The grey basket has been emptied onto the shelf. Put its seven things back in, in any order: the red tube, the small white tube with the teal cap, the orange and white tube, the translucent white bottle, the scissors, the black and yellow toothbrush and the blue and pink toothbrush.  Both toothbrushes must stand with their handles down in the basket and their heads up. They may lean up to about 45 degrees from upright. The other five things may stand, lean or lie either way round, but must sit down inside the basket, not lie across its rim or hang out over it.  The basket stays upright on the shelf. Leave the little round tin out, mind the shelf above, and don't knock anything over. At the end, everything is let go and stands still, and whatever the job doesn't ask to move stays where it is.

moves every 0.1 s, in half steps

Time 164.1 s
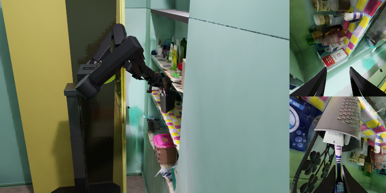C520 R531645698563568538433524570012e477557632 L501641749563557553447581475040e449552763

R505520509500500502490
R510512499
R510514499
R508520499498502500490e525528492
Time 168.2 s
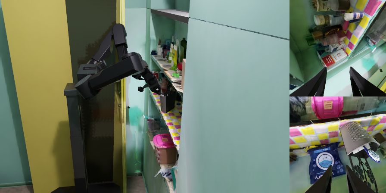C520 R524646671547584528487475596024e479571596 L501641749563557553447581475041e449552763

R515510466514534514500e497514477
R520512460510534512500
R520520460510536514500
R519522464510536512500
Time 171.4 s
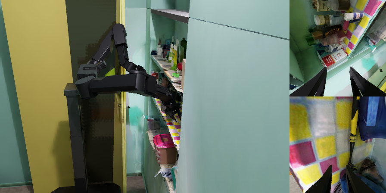C520 R553680637546589504589454507025e487593590 L501641749563557553447581475041e449552763

R507484511
R507484511
R505488511
R503494507
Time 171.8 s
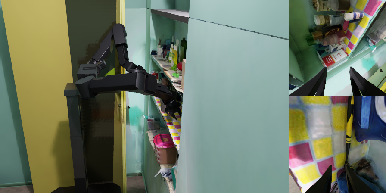C520 R554678638547588505588453507025e487592591 L501641749563557553447581475041e449552763

hold
hold
hold
R519504497504498501500
R537508493506496501500
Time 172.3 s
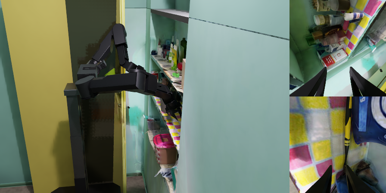C520 R556678639546588508588453508025e488592591 L501641749563557553447581475041e449552763

R546518488506498499500
R536528489506498501500
R520538491503496505500e517512525
R515532496e516504529
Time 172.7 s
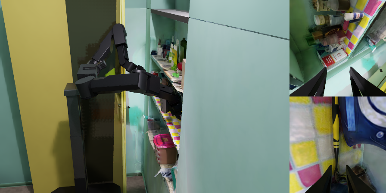C520 R563681638546588514588452508025e490593595 L501641749563557553447581475041e449552763

R509526495
R508520499
R506522499
R500526498
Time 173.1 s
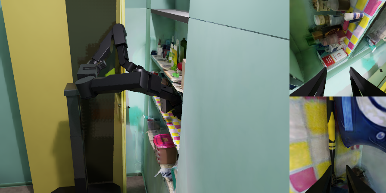C520 R565682638547587514587451508025e492593598 L501641749563557553447581475041e449552763

R494526499e507500519
R494524497e507496521
R495518495
R500504500
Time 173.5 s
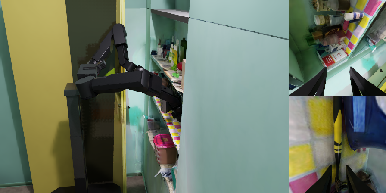C520 R565686638546588513588453508025e493593601 L501641749563557553447581475041e449552763

R500508498
R500510500
R500510500e504496513
R496510499e502496512
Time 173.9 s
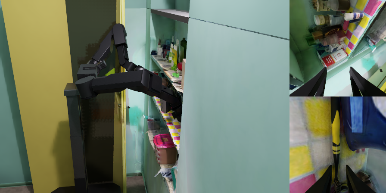C520 R565686639547587514588452508025e493593602 L501641749563557553447581475041e449552763

R497508495
R494508497
R494508497
R494508497
R496506497
R498504498
R499504496
R498504498
R498504498
R498504498
R498504498
R498502498
R498502498
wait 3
R498502498502500500475
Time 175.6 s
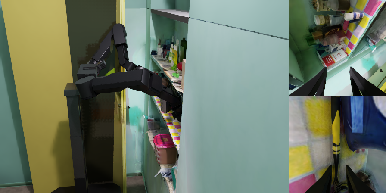C520 R565686638546588513588452508018e493593602 L501641749563557553447581475041e449552763

R498502498502500500475
R501498506502500500489
R499498506502500500493
R501498506502500500493
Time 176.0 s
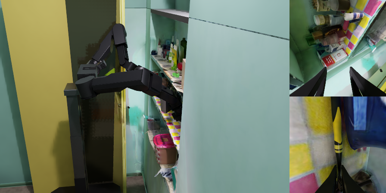C520 R565686638546588513588452508008e494593603 L501641749563557553447581475041e449552763

R499500504502500500493
R499498504
hold
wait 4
R494494511
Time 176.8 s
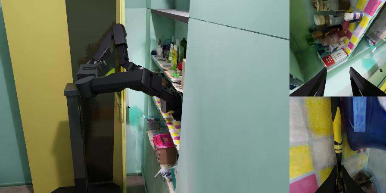C520 R565686638546588513588453508008e494593602 L501641749563557553447581475041e449552763

R489488523
R482474540
R477466551500494498493
R486458542502482486493
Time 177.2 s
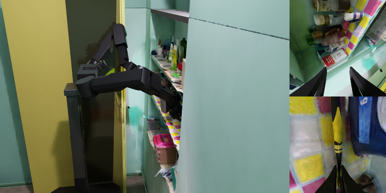C520 R561685644546588514587452509008e493591602 L501641749563557553447581475041e449552763

R498456528506472475493e484470488
R496460512506470473493e479474475
R492468487502474474493
R488470486504476474493
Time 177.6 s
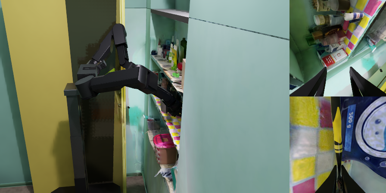C520 R561677647559576529572435524008e489588597 L501641749563557553447581475041e449552763

R485468492506474475493
R484464500505474477493
R486464498504476474493
R484464502504474472493
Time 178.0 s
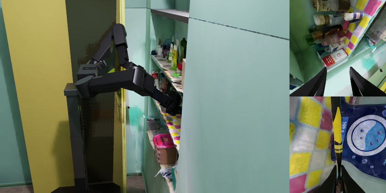C520 R559671649565562544552422534008e485589589 L501641749563557553447581475041e449552763

R480466501506474475493
R477466503506476475493
R479462505504476472493
R474460510504474472493
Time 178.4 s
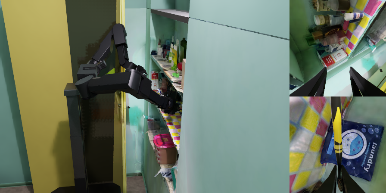C520 R554665651565547560528412538008e482590583 L501641749563557553447581475041e449552763

R474460510504476472493
R472462512504478472493
R469460516504478470493
R465462521504478470493
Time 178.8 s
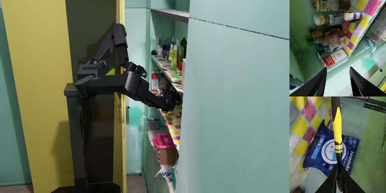C520 R548656656562530572500407538008e479591579 L501641749563557553447581475041e449552763

R463464521504480472493
R460464527502482470493
R459462531503482468493
R454460538503482468493
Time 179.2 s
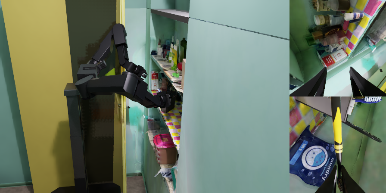C520 R540649662557514581473410535008e478592577 L501641749563557553447581475041e449552763

R454458538501486466493
R451454544501488466493
R451450550501488464493
R450448555499490462493
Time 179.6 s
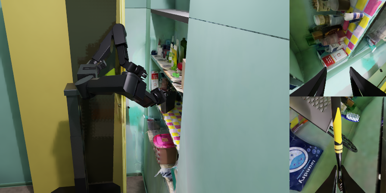C520 R532642668555500584450420533008e478591578 L501641749563557553447581475041e449552763

R453446560497494461493
R450444566497494461493
R450446566495496461493
R455452560493500463493
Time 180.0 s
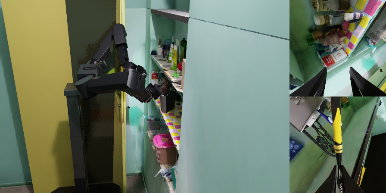C520 R525633677556488582431438537008e481588583 L501641749563557553447581475041e449552763

R455452558495502463493
R462454555493504461493
R464458553491506462493
R470458552491508464493
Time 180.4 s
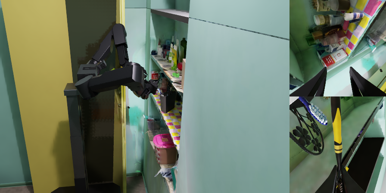C520 R521627685559477577422460548008e484582592 L501641749563557553447581475041e449552763

R473460551491508466493
R477464549489510466493
R481468546486512468493e509458580
R485472546486514470493
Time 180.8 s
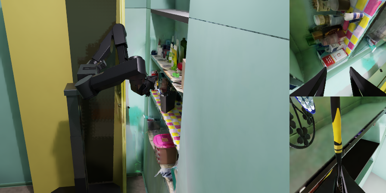C520 R520621692563470571423482561008e487577605 L501641749563557553447581475041e449552763

R490472545484516469493
R494480546483518475493
R496480544485518478493
R493480537490508484493e509504536
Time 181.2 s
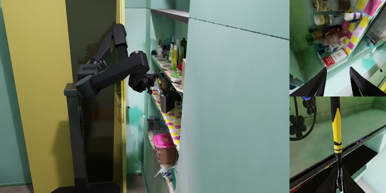C520 R520619698569468565432502573008e489574618 L501641749563557553447581475041e449552763

R498488530493508491493e512514518
R503496519495512493493
R505504523493510495493
R502496529493508493493e515520522
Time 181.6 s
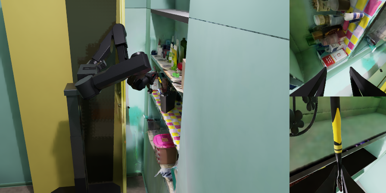C520 R520618700573469561439509579008e491576622 L501641749563557553447581475041e449552763

R505498525495510495493e520532513
R505504521498510500493
R505500521496508499493
R501492520
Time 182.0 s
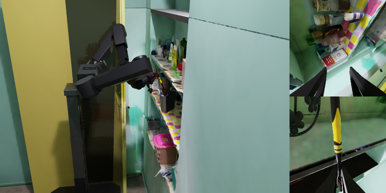C520 R521619703577471557444512582008e493580624 L501641749563557553447581475041e449552763

R500494512e507512505
R503496508e506512503
R501500506
R504498503
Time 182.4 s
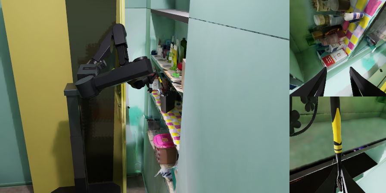C520 R521619704577470557444512582008e494582624 L501641749563557553447581475041e449552763

R504496503
R502496502
hold
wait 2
R507518507501502504493
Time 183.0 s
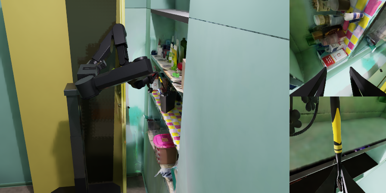C520 R521619704577470556445512582008e494582624 L501641749563557553447581475041e449552763

R514538512503504510493
R520556515504506517493
R520558513501506518493
R520552513501506518493
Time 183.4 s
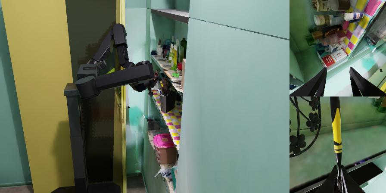C520 R525628706582477553447506585008e497589627 L501641749563557553447581475041e449552763

R520550513499508518493e514538514
R518552515497508518493
R516552514495508518493
R514546512494510515493
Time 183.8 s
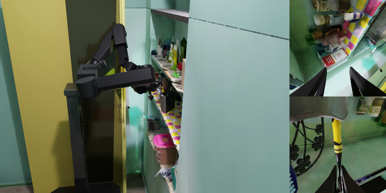C520 R529638708587489548452503588008e500594630 L501641749563557553447581475041e449552763

R515540510494510513493
R507526509497504510493e501502520
R505524507495504507493e499494522
R507524505493504505493
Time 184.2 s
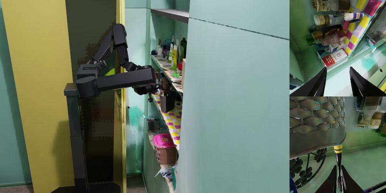C520 R531645709590497544456503590008e500596634 L501641749563557553447581475041e449552763

R507516507493504503493
R506514503495504505493
R504516503495504505493
R506516503495504503493
